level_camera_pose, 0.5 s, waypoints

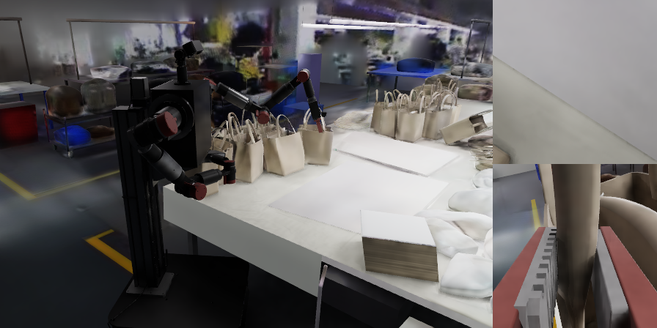R -251 573 1738, -60 9 79, 79 17 58, 12. L 387 482 1873, 31 95 -5, -12 -2 -99, 70. Camera 821, 0 34 94, 100 0 0
R437643685440509579579517558012 L597621718531595495488498401070

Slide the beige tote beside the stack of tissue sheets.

R437639683440510579580516558000
